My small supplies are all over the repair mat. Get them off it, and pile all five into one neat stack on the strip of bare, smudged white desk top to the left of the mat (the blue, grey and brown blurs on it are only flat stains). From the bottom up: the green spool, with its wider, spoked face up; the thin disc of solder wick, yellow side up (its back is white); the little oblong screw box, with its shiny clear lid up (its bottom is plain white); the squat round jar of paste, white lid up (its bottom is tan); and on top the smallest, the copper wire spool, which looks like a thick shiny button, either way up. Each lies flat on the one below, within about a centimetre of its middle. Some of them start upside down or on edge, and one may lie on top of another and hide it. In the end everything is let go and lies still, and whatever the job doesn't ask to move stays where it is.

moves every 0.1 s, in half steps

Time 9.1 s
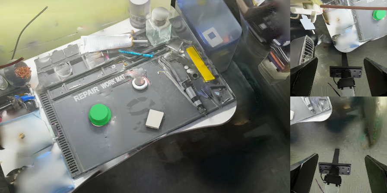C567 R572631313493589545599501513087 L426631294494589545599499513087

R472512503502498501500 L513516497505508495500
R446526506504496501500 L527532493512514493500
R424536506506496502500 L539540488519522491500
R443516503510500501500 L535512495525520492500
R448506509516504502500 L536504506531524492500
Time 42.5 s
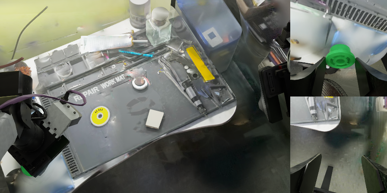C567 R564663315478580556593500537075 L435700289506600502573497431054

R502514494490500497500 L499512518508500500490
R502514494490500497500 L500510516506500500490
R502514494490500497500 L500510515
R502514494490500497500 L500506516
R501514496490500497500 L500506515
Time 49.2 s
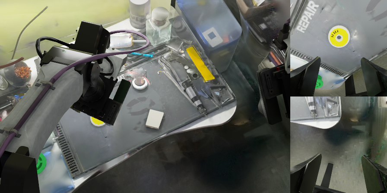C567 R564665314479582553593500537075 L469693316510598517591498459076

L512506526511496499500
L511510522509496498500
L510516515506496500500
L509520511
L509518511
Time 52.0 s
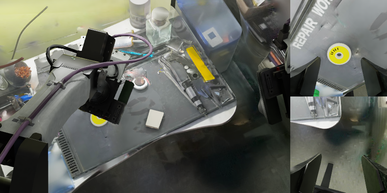C567 R564665314479582553593500537075 L471701320509597521592500461076

L496516505
L497512503
L497512503
L498508501
L496504501
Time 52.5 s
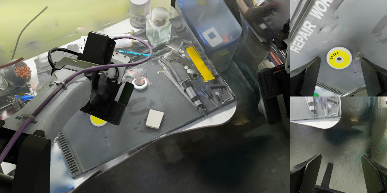C567 R564665314479582553593500537075 L471704320510597522592500461076

L496502501
hold
L496502501
L496502501
hold
L496502501
hold
L496502501
L496502501
L496502501
L496502501
hold
L496502501
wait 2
L498502499500500500492
L500502500500502500492
L500502500500502500484
L499502498498500499484
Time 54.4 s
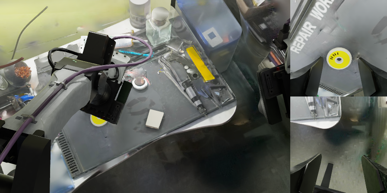C567 R564665314479582553593500537075 L471704320510597522592500461062

L499502498498500499484
L499502496498502499484
L497502495498502501484
L497502495498502501484
L497502495498502501484
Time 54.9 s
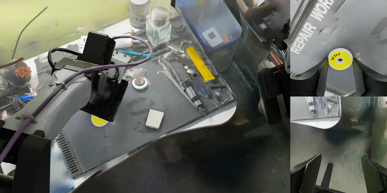C567 R564665314479582553593500537075 L471704321510597523592499461045

L497502495498502501492
L497502495498502501492
L497502495498502501492
L497502495
L497498495
L497494495
L497462495
L497430497
L495400495
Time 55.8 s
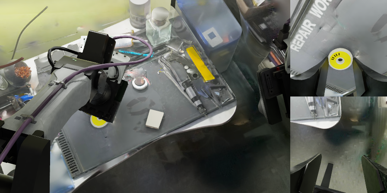C567 R564665314479582553593500537075 L471702320510597520592499461045

L493374494
L477382469504506499490
L464396442504512499490
L462422440502512499490
L457448428501514498490
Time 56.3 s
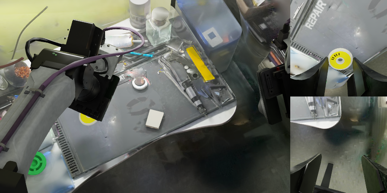C567 R564665314479582553593500537075 L466688315509597523591501458045

L457466424499516498490
L454468419499518498490
L452460427502522494490
L450458432504524493490
L452462433502526492490
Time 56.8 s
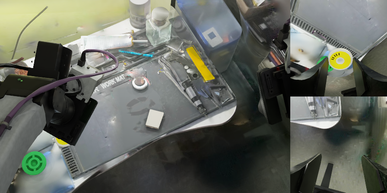C567 R564665314479582553593500537075 L454686302509598520587502451045

L449466436502528492490
L445466442500532492490
L442468445500532492490
L446476454500532492490
L459482462500532492490
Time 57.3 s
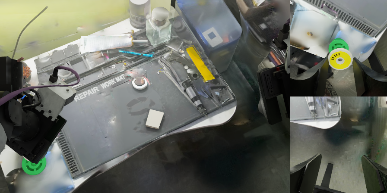C567 R564665314479582553593500537075 L439684294511598518581502441045

L469486469500530492490
L484484475503524490490
L499494481503518490490
L512500485503514490490
L518504488503510490490
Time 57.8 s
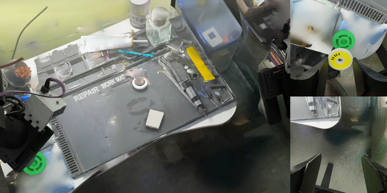C567 R564665314479582553593500537075 L434686290514598514574499433045

L516500496506506491490
L514500504508504492490
L512500508510502492490
L512500509510502492490
L511498511510502492490
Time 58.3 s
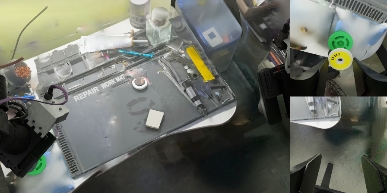C567 R564665314479582553593500537075 L434690289514598513574498432045

L511492511510502492490
L511488511510502492490
L512486509508502492490
L512486508508502492490
L512486508508502492490
L512486508508502492490
L512484508506502491490
L512484508506502491490
L513484506506502491490
L513484506506502491490
L513484506506502491490
L513484506506502491490
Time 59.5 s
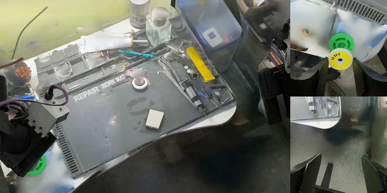C567 R564665314479582553593500537075 L434690289515598514573499432045

L513484506506502491490
L509484506506502493490
L507486506505500497490
L503486503
L501486502
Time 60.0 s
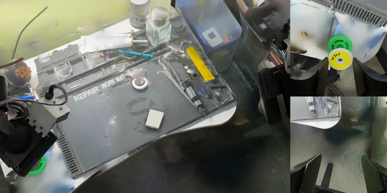C567 R564665314479582553593500537075 L435690290517597515573498432045

L501486504
L501486502
L501486502
L501486502
L501486502
L501486504
L501488502
L501492502
L501492502
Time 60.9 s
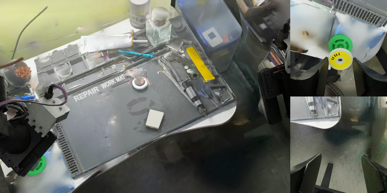C567 R564665314479582553593500537075 L435690290517597516573499432045

L501494502
L501492502
L501492502
L501494502
L501492502
L501492502
L501494502
L501492502
L503506503
L505518504502500499490
L505526505
L503526503
L503526505
L503526505
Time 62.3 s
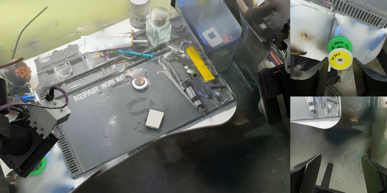C567 R564665314479582553593500537075 L435692290517597517573499432045

L503530503
L503528503
L503528503
L503528503
L502528501
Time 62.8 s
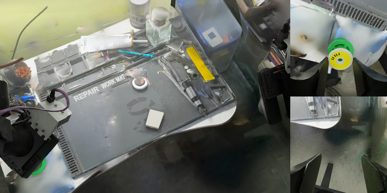C567 R564665314479582553593500537075 L435693290517597518573500432045

L502530499
L503526497
L502524499
L502522499
L502520499
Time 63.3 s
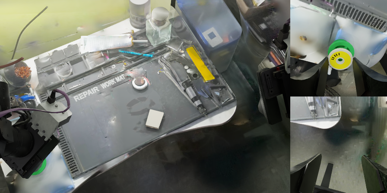C567 R564665314479582553593500537075 L435695290517597519573500432045

L503520497
L503520497
L503520497
L501520496
L503520497
L503516497
L502512499
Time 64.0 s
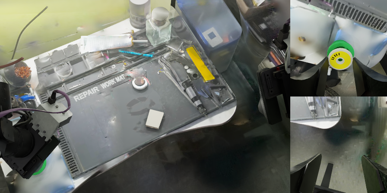C567 R564665314479582553593500537075 L435696290517597518573500432045

L501512498
L501512498
L503512497
L503512497
L503512497
L501512498
L501512498
L502512499
L502512499
L503514497
L503516497494498498490
L503514497
L501508498496500499490
L500504500
L501504502
L501504502
L501504502
L501504502
L501504502
L501504502
L499504502
L499504502
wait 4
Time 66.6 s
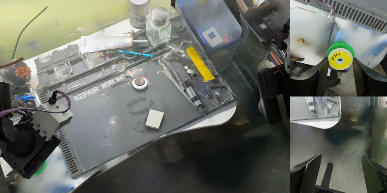C567 R564665314479582553593500537075 L435697290518597517573499432045

hold
L500506500
L500510500
L501510498500498500525
L501508496500498500525
L501504496500498500519
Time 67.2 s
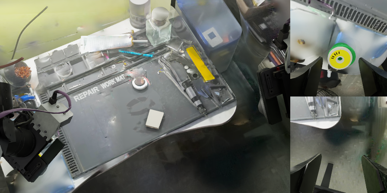C567 R564665314479582553593500537075 L435698291518597518573499432068

L501504496
L502502494
L502502494
L502502494
L502502494
L502502494
L502502494
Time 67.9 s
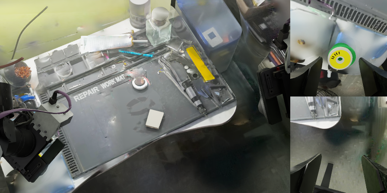C567 R564665314479582553593500537075 L435698291518597518573499432069

L502502494
L501500496
hold
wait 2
R470510502500508500500 L501476498
R443520503500516500500 L501454498
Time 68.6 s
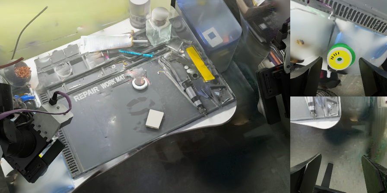C567 R562665314480583553593499537075 L435698290518597517573499432069

R419528507499524502500 L501432498
R447528504499524502500 L500434500
R454530510499532502493 L501428498
R449534513500534500493 L503428488
R428540512500534500495 L503418488
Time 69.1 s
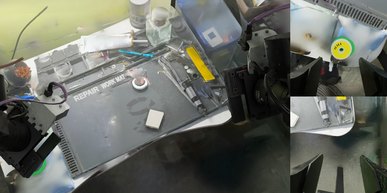C567 R547668315484583554596499528069 L435688292517597519573500432069

R450534509500528500500 L503432490
R456530511502534501500 L520442489496500491500
R449530513504536501500 L535450487496498484500
R428536512502536501500 L548444492498498479500
R447524511504528501500 L538454496498498483500
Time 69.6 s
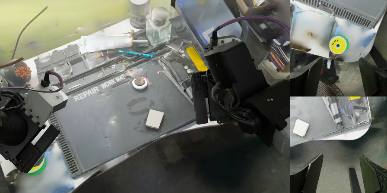C567 R534676314493585552599498516068 L438680293523595519573496432069

R449514519508532502493 L547454496499498479500
R441504525512534503493 L553454496501498475500
R419512523512534503495 L564448501502498469500
R441510517508528502500 L549456501502498476500
R448512517508530502500 L551454502503498474500
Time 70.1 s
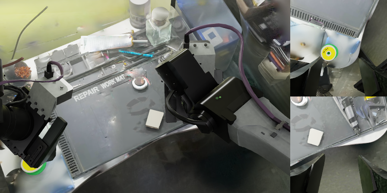C567 R522680315500584554600498504062 L446676294534592520573487433069

R443510520508534502500 L556452499502496471500
R425518515506534500500 L565444503503496468500
R451518503502526499500 L551452502502498476500
R465524499501526496500 L534460499502498484500
R473524501501526496500 L520470495502500492500
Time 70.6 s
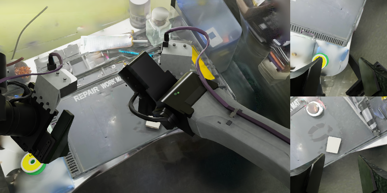C567 R509683318505583555599501490062 L454672295546586521572478435069

R466528503502526494500 L514472494
R470530496500520494500 L510472494
R491530495500516494500 L510472494
R505526497502512494500 L508472494
R509526498502510492500 L507474496
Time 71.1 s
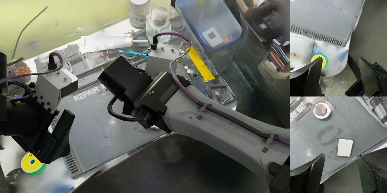C567 R502688319509583555598502480062 L454672295547586521572477435069

R509530496500506492500 L507474496
R510536494500504492500 L507474496
R508536494500504492500 L507474496
R510538492500504492500 L507474496
R510538492500504492500 L507476496
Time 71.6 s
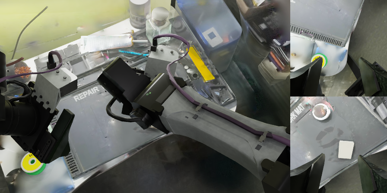C567 R502690320510583555598502479062 L455670295547585522572477435069

R513534491500504492500 L505484495
R513528491500502492500 L505494495
R511524491500502492500 L503498497
R513524491498502491500
R513522491498502491500
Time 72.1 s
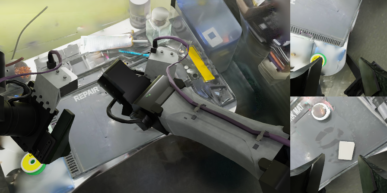C567 R502691320510583556598502478062 L455669294548585522572477434069

R513522491498502491500
R513522491498502491500
R513522491498502491500
R513520491498502491500
R510514492500502494500
R507506496
R505502497
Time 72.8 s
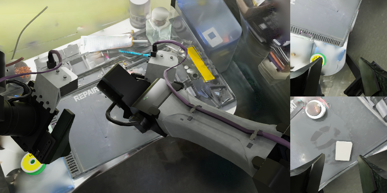C567 R503694319513583555597499478062 L455669294548585522572477434069

R505502497
R503500497
R502500499
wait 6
R503516497
R505528495
R506536493
R501530498
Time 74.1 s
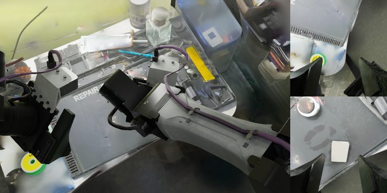C567 R504698317515583554597497477062 L455669294548585522572477434069

R495522503
R495518505
R495520503
R498520501
R497518503
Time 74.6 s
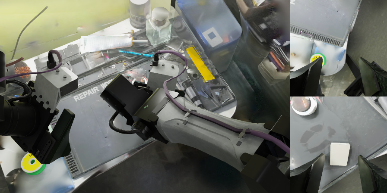C567 R504702317515583554597498477062 L455669294548585522572477434069

R497516503
R495510505
R495506505
R496504505
R497502503
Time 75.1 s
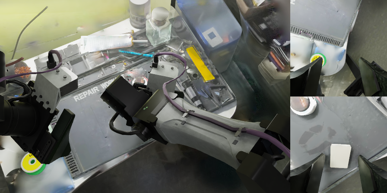C567 R504703318515582555597498477062 L455669294548585522572477434069

R497500503
R497500503
R497500503
R497500503
R497500503
R497500503
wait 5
R502500501500500500492
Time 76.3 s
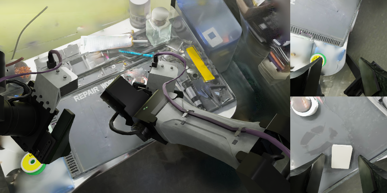C567 R504703318514582555597499477062 L455669294548585522572477434069

R502500501500500500492
R502500501500500500484
R502502501500500500484
R502500501500500500484
R502502499498500499484
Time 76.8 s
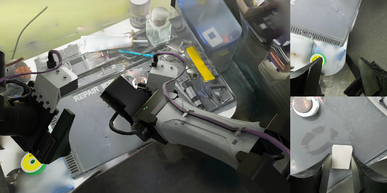C567 R503703318514582555597499477035 L455669294548585522572477434069

R502502499499500498484
R502502499499500498484
R502502499499500498492
R502502499498500499492
R502502499498500499492
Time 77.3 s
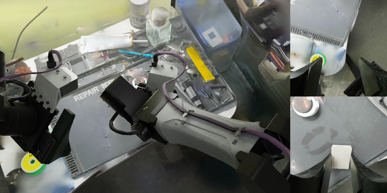C567 R503703318514582555597499477034 L455669294548585522572477434069

hold
R502498499
R502494499
R502464499
R502434499
R500426500
R497404503500500506490
R500386500499500510490
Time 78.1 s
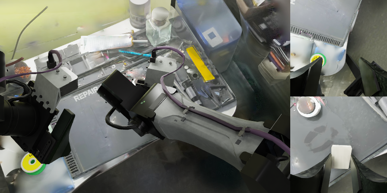C567 R503698318515583554597497477033 L455669294548585522572477434069

R502396501501500511490
R499402498496502522490
R504416495488502530490
R505424495481504540490
R499424498480504551490
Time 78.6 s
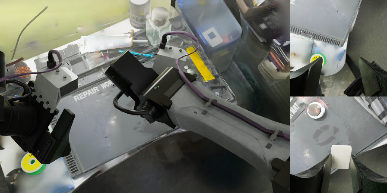C567 R505688319508587549596506474033 L455669294548585522572477434069

R491424495480504557490
R486428492478502558490
R485434488477502560490
R485438486475500560490
R484438483477500562490 L514508510506490487500
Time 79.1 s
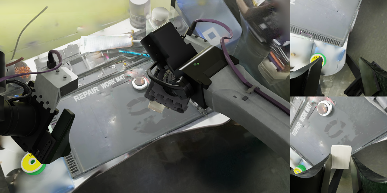C567 R506681320485592537590528466033 L455669294548585522572477434069

R481434485479500563490 L526516518513482477500
R477432485480500565490 L539522525517474467500
R474426489482502566490 L542522534522470465500
R474424489483502568490 L543514549525470461500
R476420489483502568490 L545510554528472458500
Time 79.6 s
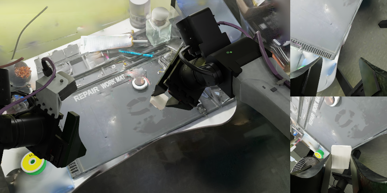C567 R506677320460588525576547454033 L462674295558574535576466444069

R477418492483500568490 L547502556529476454500
R477414494485500569490 L549496557528480452500
R477412492485500569490 L552484560528484450500
R478412488485500569490 L554478560528488450500
R480406490487500569490 L555468557527494447500
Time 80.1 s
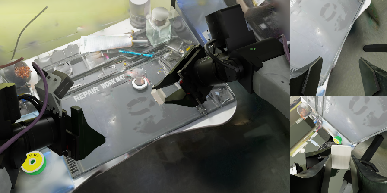C567 R506672320439577517557558443033 L471676301569554548572451451069

R482404491489500570490 L555462557527500447500
R484400491489500570490 L556458555523506446500
R486400492490500568490 L557458549519510447500
R488400492492498566490 L558446545518516449500
R489406493493498562490 L555438540517520453500
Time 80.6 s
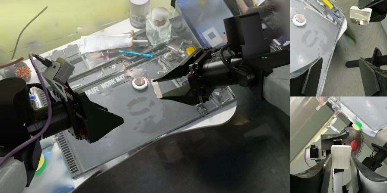C567 R504667321417555513531564430033 L482671310584524548550432446069

R492412492499496549490 L540446529516516465500
R494430490506494539490 L533448524516516471500
R497444489511492530490 L529446524516514478500
R499458487510492524490 L529450524516512479500
R501462488511492520490 L525456523515510481500
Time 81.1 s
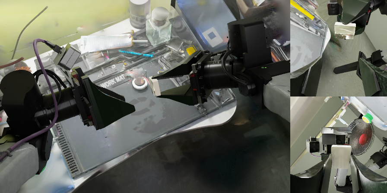C567 R503665321411544513522565427033 L489665314591508540532425442069

R503460490510492517490 L516468517514506487500
R503466490508492517490 L510476515514502494500
R503472490508492517490 L508482515514500495500
R503480488506494514490 L510486515513498497500
R503484488506494514490 L510492515511498497500
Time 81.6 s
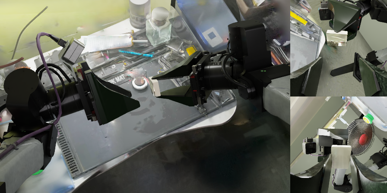C567 R503666321411543514521567428033 L492662314593503536526425439069

R503486490505494514490 L510494517511498499500
R502484492506492514490 L507496521511496499500
R502480492505492514490 L505496520511494499500
R502480492505492512490 L502498517509494498500
R503478490503492511490 L500498516509494498500
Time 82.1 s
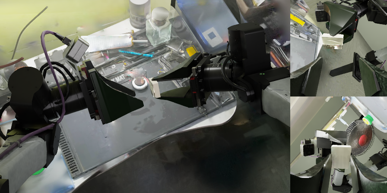C567 R503667321410542514520567429033 L494661315594503535525425439069

R503478490503492511490 L497498518509492498500
R503478490503492511490 L497498518510492501500
R503478490503492511490 L497498518510492501500
R503478490503492511490 L497498518510492501500
R503478490503492511490 L497498518508492500500
R503478490503492511490 L497498518508492500500
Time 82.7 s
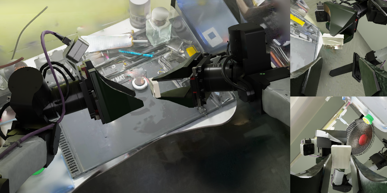C567 R503667321410541514520567429033 L494661315594502535525425439069

R502478492503494511490 L497498518508492500500
R500482492504494509490 L497498518508492500500
R500488494502496507490 L497498518508492500500
R500490494 L498498516508494500500
R501492496 L498500514508494500500
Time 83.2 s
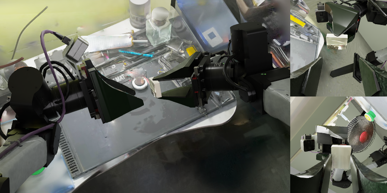C567 R503665320408538512519569430033 L494661315594502535525426438069

R501492496 L497500510506496500500
R501492496 L498500508506496500500
R501494496 L498500508504496499500
R501494496 L498500508
R501494496 L498502506
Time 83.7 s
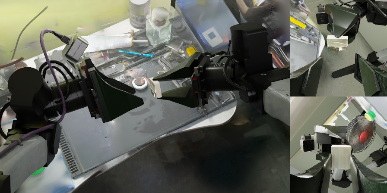C567 R503665320408538512519569430033 L494661316593501536525427436069

R501492496 L498502506
R501492496 L498502506
R501492498 L498502506
R501494498 L498502506
R501494498 L499502504
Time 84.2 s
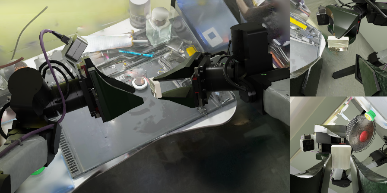C567 R503665320408537512519569430033 L494661316593501536526428436069

R501494498 L499502502
R501494498
R501494498
R501494498 L501504498
R501494498 L501504498
